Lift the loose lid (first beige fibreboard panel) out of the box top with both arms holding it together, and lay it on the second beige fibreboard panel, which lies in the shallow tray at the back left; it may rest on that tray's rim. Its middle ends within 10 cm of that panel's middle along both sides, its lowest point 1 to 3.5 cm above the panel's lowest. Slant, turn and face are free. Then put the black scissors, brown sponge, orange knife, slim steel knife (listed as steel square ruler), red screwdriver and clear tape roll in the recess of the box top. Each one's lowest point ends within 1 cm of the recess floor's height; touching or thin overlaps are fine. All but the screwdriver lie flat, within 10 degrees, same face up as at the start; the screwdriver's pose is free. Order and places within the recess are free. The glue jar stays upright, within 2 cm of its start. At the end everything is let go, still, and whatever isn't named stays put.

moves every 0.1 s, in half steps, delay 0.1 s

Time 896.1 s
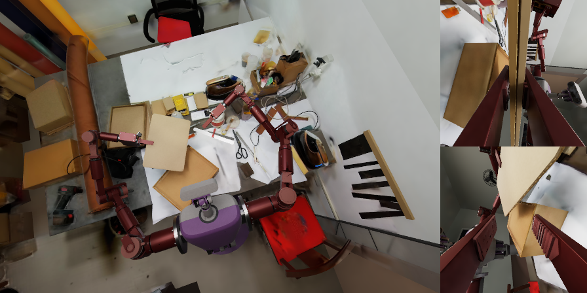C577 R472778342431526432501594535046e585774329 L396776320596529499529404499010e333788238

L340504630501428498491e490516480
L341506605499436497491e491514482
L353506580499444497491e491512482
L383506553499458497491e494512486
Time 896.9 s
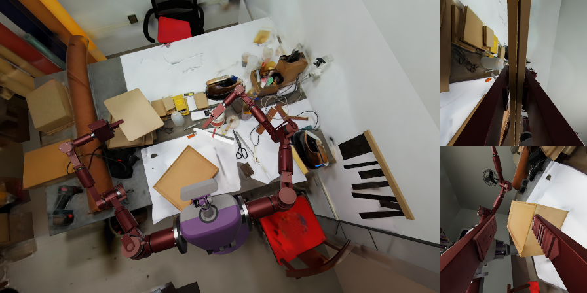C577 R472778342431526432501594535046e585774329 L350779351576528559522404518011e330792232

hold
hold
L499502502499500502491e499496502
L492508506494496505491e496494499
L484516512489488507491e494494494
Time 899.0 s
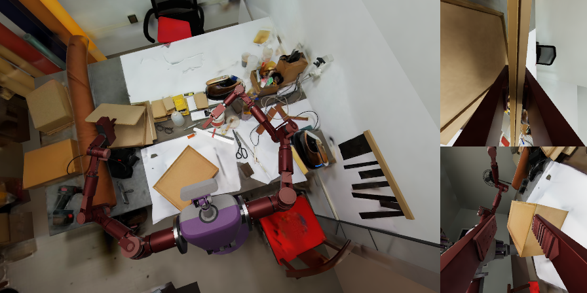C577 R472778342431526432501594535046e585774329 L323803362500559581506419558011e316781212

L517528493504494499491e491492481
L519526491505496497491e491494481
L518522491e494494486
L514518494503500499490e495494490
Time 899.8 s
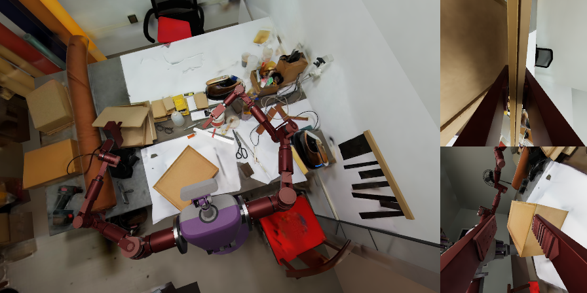C577 R472778342431526432501594535046e585774329 L329811360498555584501416555011e314779207

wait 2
L500512500
L499522497
L499528496
L499516497
L498514499
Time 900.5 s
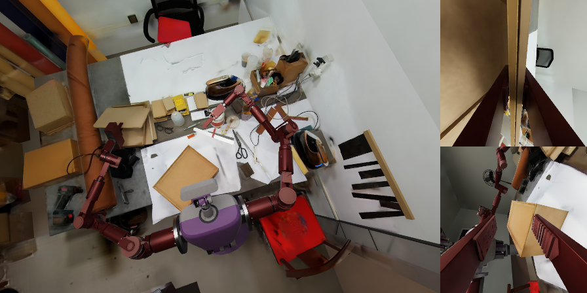C577 R472778342431526432501594535046e585774329 L329815359498555584501416555011e314781206

L499516497
L499516497
L501514498
L501518490494500500518
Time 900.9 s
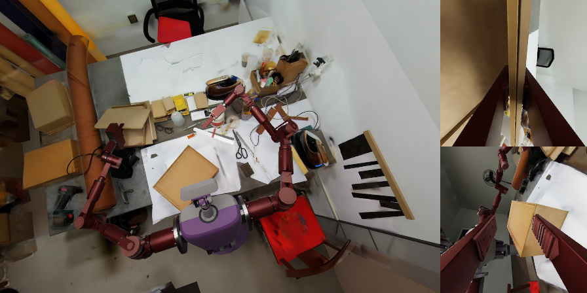C577 R472778342431526432501594535046e585774329 L329817359498554584501416554011e314781206

L499520483485500500518
L497512489490498499507
L499510489492498500516
L501522484487500500516
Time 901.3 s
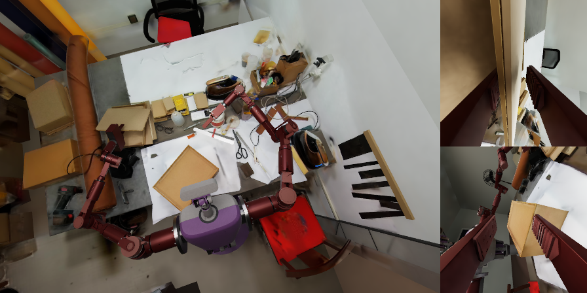C577 R472778342431526432501594535046e585774329 L328820357497560580501420560034e314780206

L499524483483500501520
L498522485483500501516
L499520489485500500521
L499522489485498500517
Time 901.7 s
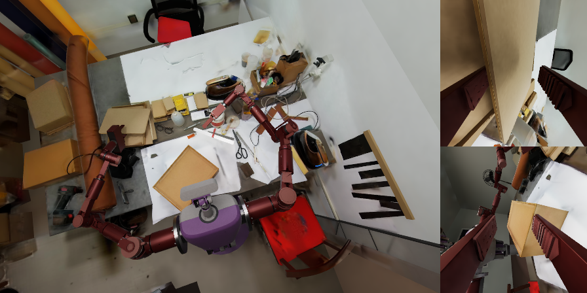C577 R472778342431526432501594535046e585774329 L328825353497569572502428569065e314778208

L500522492484498499521
L502522494484500499516
L501502490492500500500
L501484484
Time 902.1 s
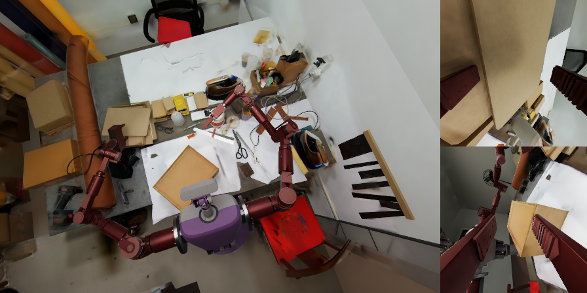C577 R472778342431526432501594535046e585774329 L328829352497576565501435576092e315777212

L500480481
L500480481
L499488489
L498484493
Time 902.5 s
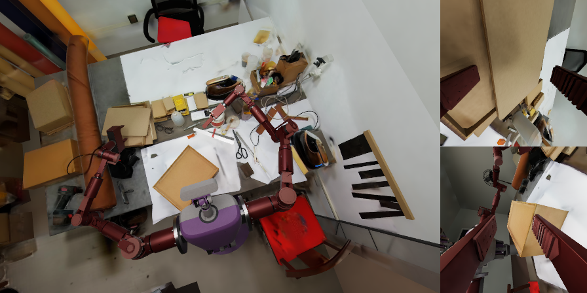C577 R472778342431526432501594535046e585774329 L328825348497576565501435576092e314776210

L500476494
L500474494
L500474494
L500476494
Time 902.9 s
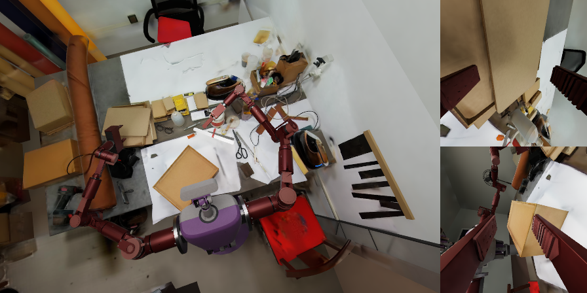C577 R472778342431526432501594535046e585774329 L328820347497576565501435576092e313774209

L499488496
hold
hold
hold
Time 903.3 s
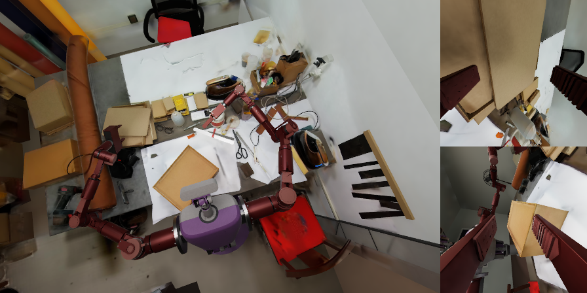C577 R472778342431526432501594535046e585774329 L328818347497576565501435576092e312772208

hold
L498444479e492474487
L501348431e478432457
L501336416e477430447
L497412455e489464469
L497480489
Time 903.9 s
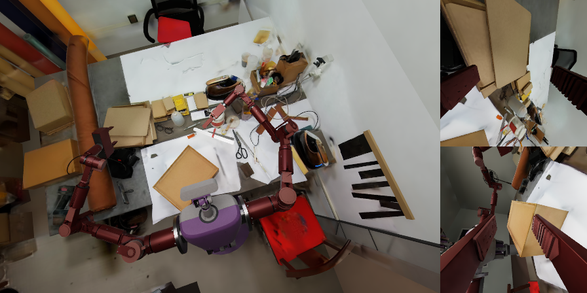C577 R472778342431526432501594535046e585774329 L328793335497576565501435576092e309763202

hold
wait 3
R496508501502500501500e498502499
R483528501510500501500e490504499
R468554501525498501500e479504500
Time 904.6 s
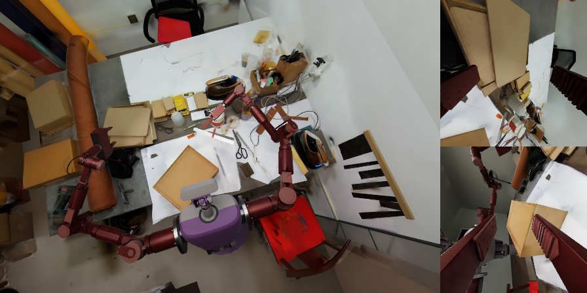C577 R472780342431527432500593537046e584774329 L328792334497576565501435576092e309762201

R458576501535494501500e468506501
R448598505544490501500e456506499
R446612506550486501500e451508497
R445620508556480501500e447508496
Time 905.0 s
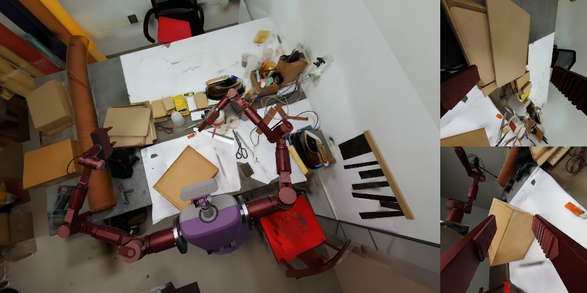C577 R462798343435545439496578562046e578775329 L328792334497576565501435576092e309762201

R448624511561476500500e445508495
R452622512563472499500e445508493
R459612516561466498500e446508491
R465604518558464497500e445508489
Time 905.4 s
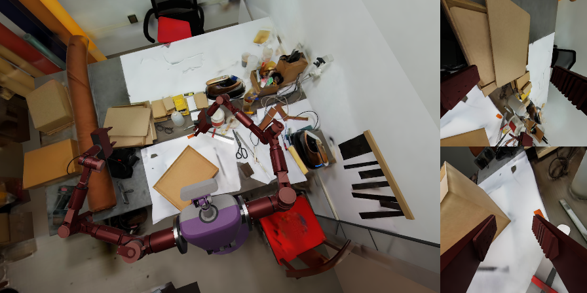C577 R452824346445570455480542589046e567777327 L328792334497576565501435576092e309762201

R471590520553466498500e453508489
R477574520547466498500e459506489
R482556517537470495500e463504490
R488538513526478496500e473502492
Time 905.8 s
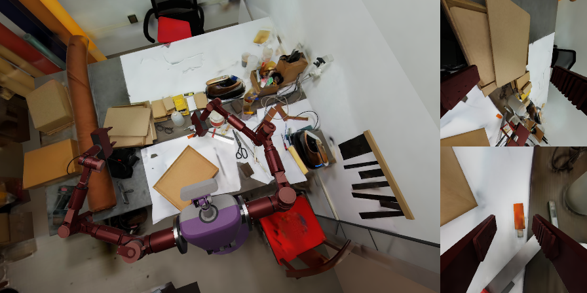C577 R446842351456585471457508590046e558778325 L328792334497576565501435576092e309762201

R491522508517486499500e487502496
R497510503506496500500e496502499
hold
hold
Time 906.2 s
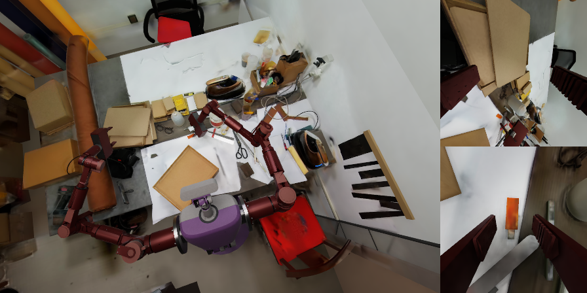C577 R445846353459588477450499586046e555779324 L328792334497576565501435576092e309762201

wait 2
R500504494500504500492
R500508487500510500492
R499514489500506500500
R495516494
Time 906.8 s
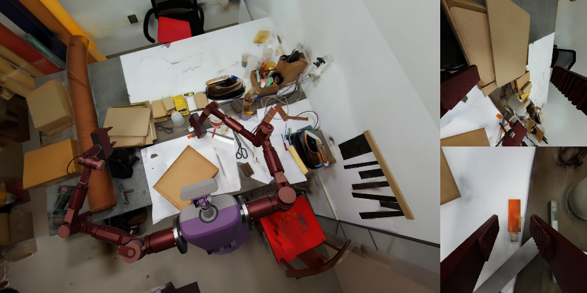C577 R445847351458588478453499588039e556780325 L328792334497576565501435576092e309762201

R493516496
R492514498
R494512498
R495510496
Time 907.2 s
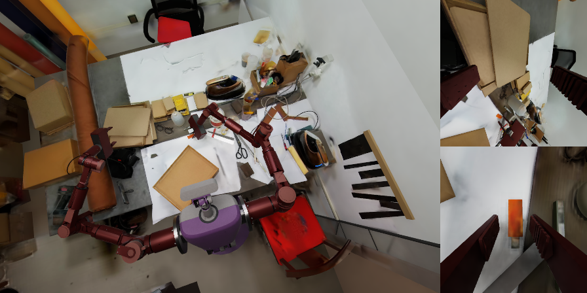C577 R443850350458588479453499589039e555782324 L328792334497576565501435576092e309762201

R495510496
R496508499
R496506499
R497506497
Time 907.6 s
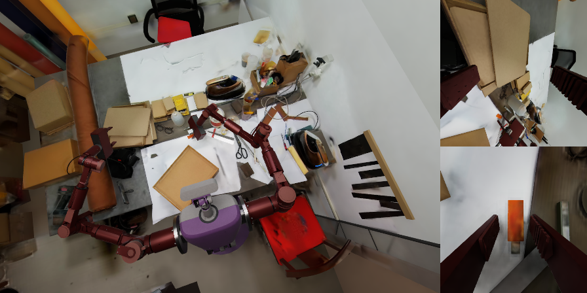C577 R442852350458588479453499589039e554782323 L328792334497576565501435576092e309762201

R497506497
R498504499500500500461
R500500500500500500461
R502500501500500500479
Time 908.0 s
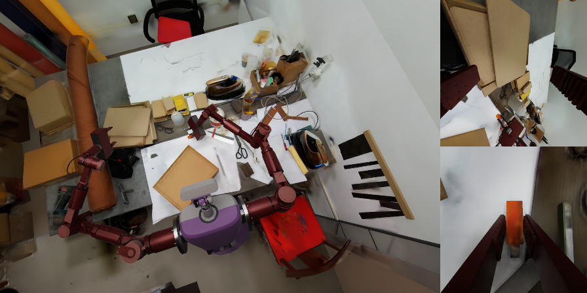C577 R442853349458588479453499589021e554783323 L328792334497576565501435576092e309762201

R500500500500500500479
R500500500500500500479
R500488500
R500476500
R500480500
R499490502
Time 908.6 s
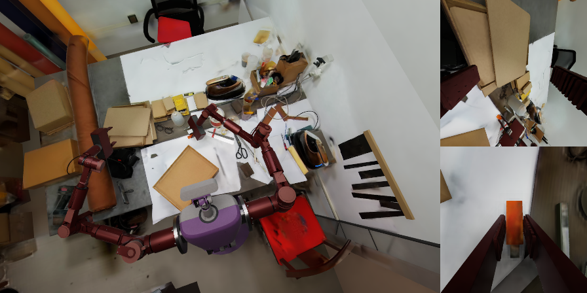C577 R442851349458588479453499589021e554782323 L328792334497576565501435576092e309762201

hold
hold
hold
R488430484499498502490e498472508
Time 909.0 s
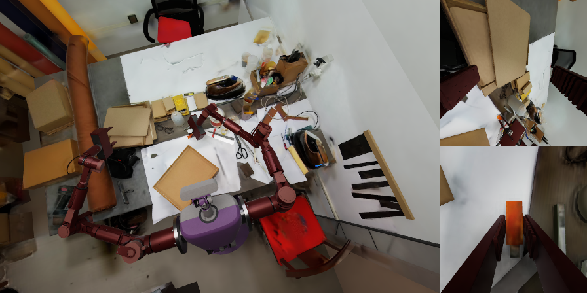C577 R442850350458588479453499589021e554779324 L328792334497576565501435576092e309762201

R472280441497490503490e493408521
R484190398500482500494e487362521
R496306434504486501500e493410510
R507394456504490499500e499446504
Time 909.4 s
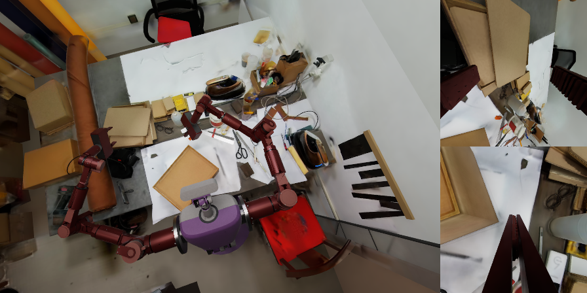C577 R439808336459588474447500585000e553764327 L328792334497576565501435576092e309762201

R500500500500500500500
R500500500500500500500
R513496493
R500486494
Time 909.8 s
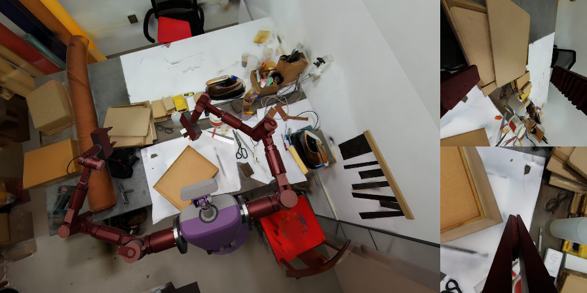C577 R440802333461588474445500584000e553760327 L328792334497576565501435576092e309762201

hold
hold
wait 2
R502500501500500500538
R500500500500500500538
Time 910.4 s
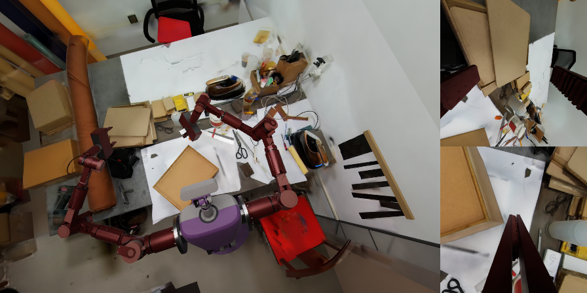C577 R440800333460588474445500584009e553759327 L328792334497576565501435576092e309762201

R500500500500500500520
hold
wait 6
R498510506e498504499
R498540520500494500500e492514498
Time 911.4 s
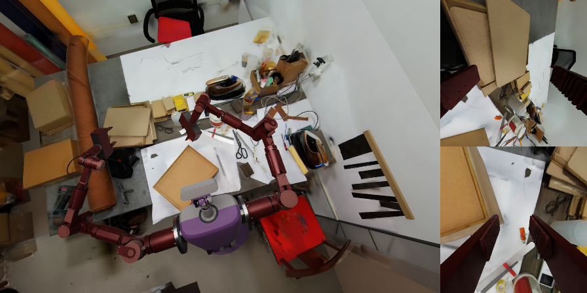C577 R440801333461588474445500584038e553760327 L328792334497576565501435576092e309762201

R500580540497490501500e487526494
R503614549497488501500e486536491
R513630552500488500500e482540490
R522636551500488500500e483542488
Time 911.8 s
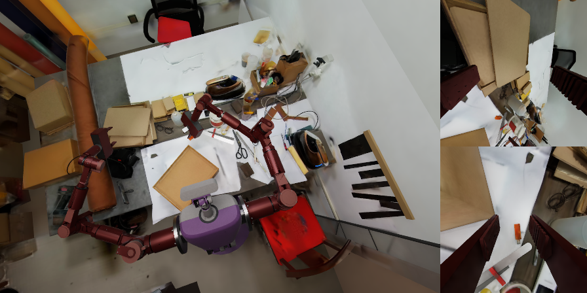C577 R441820342462588471438500579038e550765326 L328792334497576565501435576092e309762201

R529632543501488498500e483540488
R528608530501490498500e487532489
R518566516e494520494
R506526506e499508497
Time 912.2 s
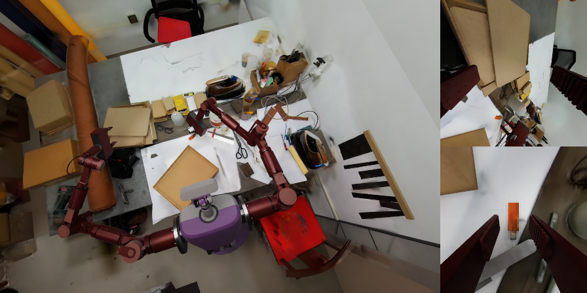C577 R446844350465588469432500574038e547772324 L328792334497576565501435576092e309762201

R502504501
hold
hold
hold
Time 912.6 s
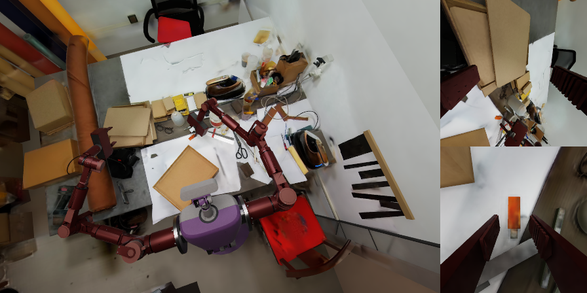C577 R447846351466588468432500574038e547774323 L328792334497576565501435576092e309762201

hold
R495508496
R492516493
R494516492
R494514492
R494514492
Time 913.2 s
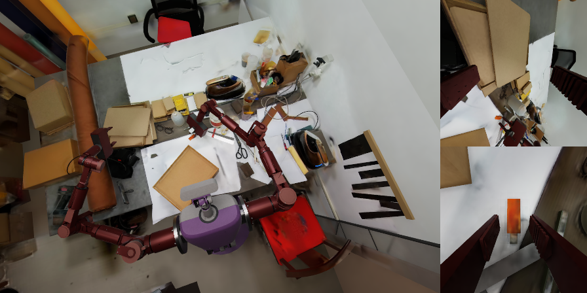C577 R445848350465588468432500574038e546775323 L328792334497576565501435576092e309762201

R495512494
R497510495
R495510494
R495508494
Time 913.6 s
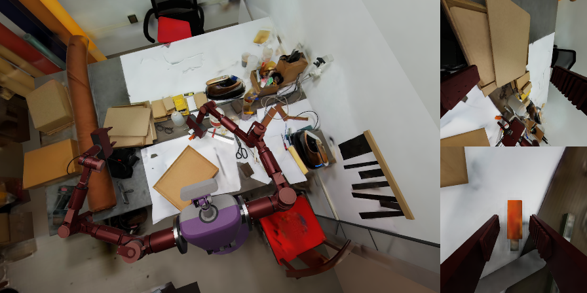C577 R444851348465588468432500573038e546776322 L328792334497576565501435576092e309762201

R497504497
R499506497
R499506497
R498506499
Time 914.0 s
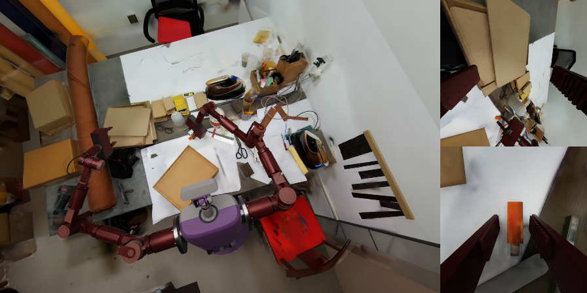C577 R444852348465588468432500573038e545776322 L328792334497576565501435576092e309762201

R498502499502500501462
R500500500502500501462
R500500500500500500479
R500500500500500500479
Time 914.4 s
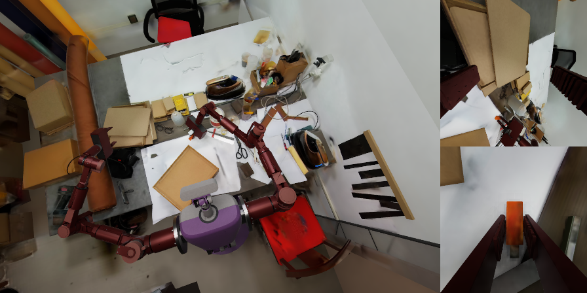C577 R443853347465588469432499574021e546777322 L328792334497576565501435576092e309762201

R500500500500500500479
R500488500
R501476498
R500480500
R499492502
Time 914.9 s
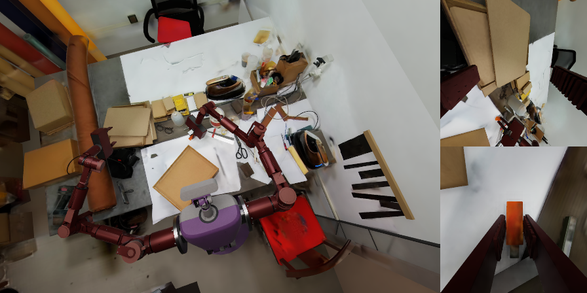C577 R444850347465588469432499574021e546776322 L328792334497576565501435576092e309762201

hold
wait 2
R488464492e501484504
R460376462500496506490e500442513
R442286417501490511490e507396519
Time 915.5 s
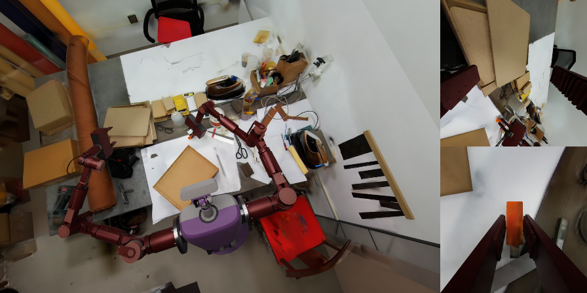C577 R442843346465588469432499574021e546771323 L328792334497576565501435576092e309762201

R457248371502486507490e510364516
R490270340501484498490e513356506
R522334352500486492490e512378495
R527404402502490492490e511420493
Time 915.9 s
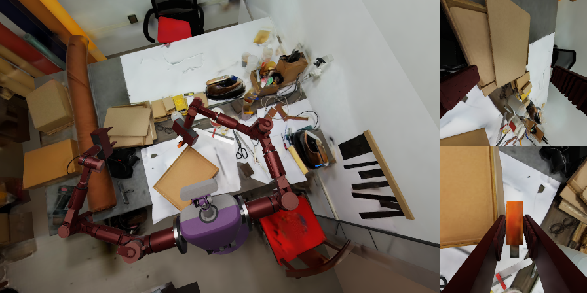C577 R435796317466587465426498567021e548747325 L328792334497576565501435576092e309762201

R512466462503494497490e503468497
R504494495
hold
hold
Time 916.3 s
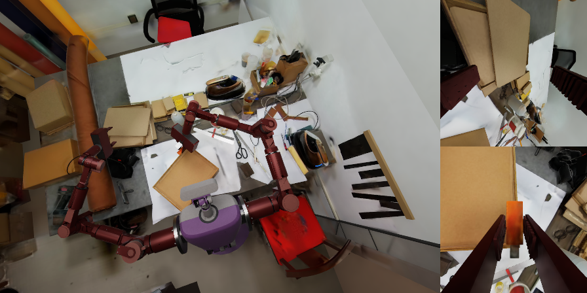C577 R438788308470588464423499564021e549738324 L328792334497576565501435576092e309762201

hold
R489508476e494498498
R466526408504498501490e478492491
R452548332e462486482
R464562294500494500490e453484477
R490564300498492499490e455484477
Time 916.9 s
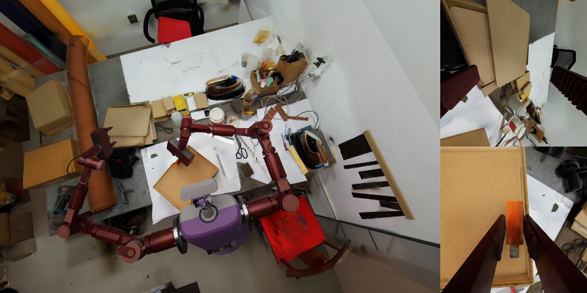C577 R431795284469589466423498564021e544737322 L328792334497576565501435576092e309762201

R507544364498494499490e471490485
R506518447e487496494
R500504492
hold
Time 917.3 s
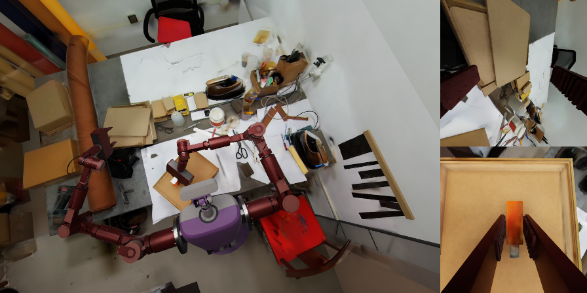C577 R431803260471588463421499561021e539735320 L328792334497576565501435576092e309762201

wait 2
R500512500
R500522500
R500524500
R500522500
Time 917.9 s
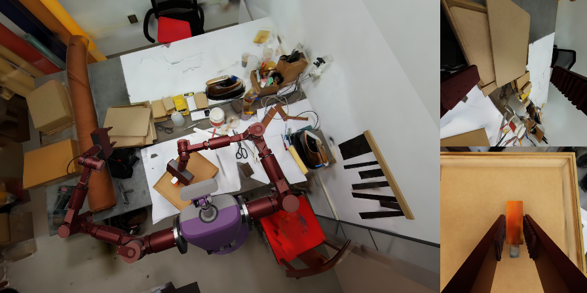C577 R431805261471588464421499562021e539736320 L328792334497576565501435576092e309762201

R500518500
R500514500
R501512498
R501508498
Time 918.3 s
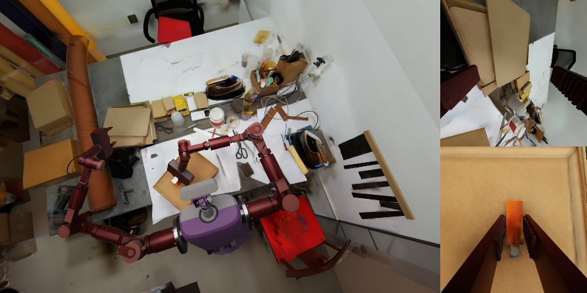C577 R431809261471588464421499562021e539738320 L328792334497576565501435576092e309762201

R500506500
R500504500500500500514
R500502500500500500514
R500500500500500500508
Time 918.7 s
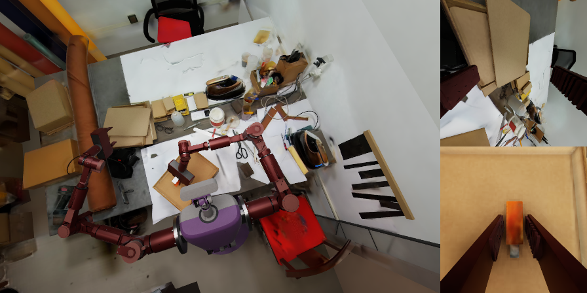C577 R431810261471588464421499562031e539739320 L328792334497576565501435576092e309762201

hold
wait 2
R500488500
R500476500
R500478500
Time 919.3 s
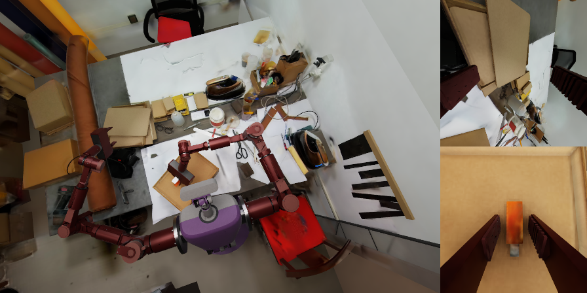C577 R431809261471588464421499561035e539738320 L328792334497576565501435576092e309762201

R500478500500500500492
R500476500500500500492e498498499
R500476500e498500499
R500486500
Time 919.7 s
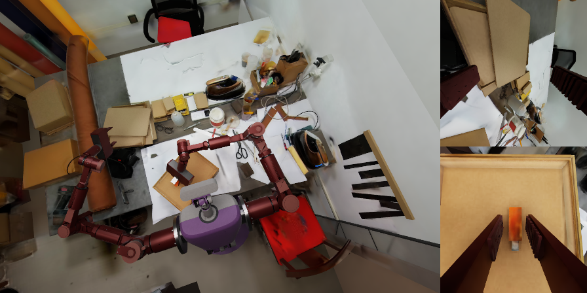C577 R431803260471588463421499561029e539736320 L328792334497576565501435576092e309762201

hold
hold
hold
R492500512e498504499
R469496545501504504500e497514501
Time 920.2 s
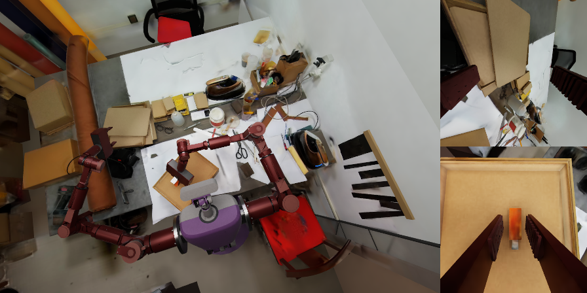C577 R431802261471588463421499561028e539737320 L328792334497576565501435576092e309762201

R446492590505510512500e501526504
R433494634506516514500e502536507
R435502674508520513500e502546507
R449518702509522511500e502552507
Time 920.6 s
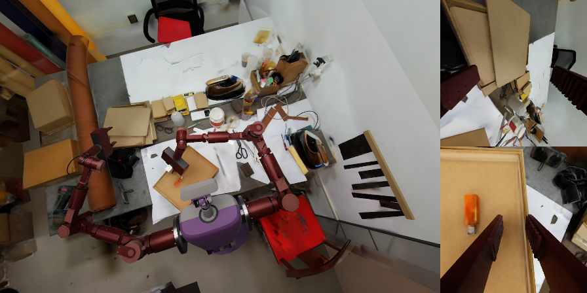C577 R419801284461587470427490567028e538743321 L328792334497576565501435576092e309762201

R473540726508526507500e504558508
R508566733506528500500e505560506
R543592723504528493500e505560504
R573616701502526488500e506558502
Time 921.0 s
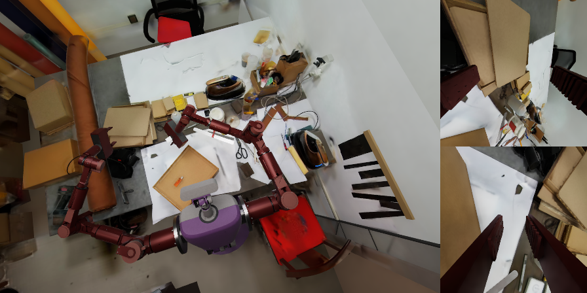C577 R416811332453587484441483579028e539754322 L328792334497576565501435576092e309762201

R594628666498524485500e506556500
R606628630495520484500e506550500
R601616593495514484500e505540497
R583590557494510486500e503530497
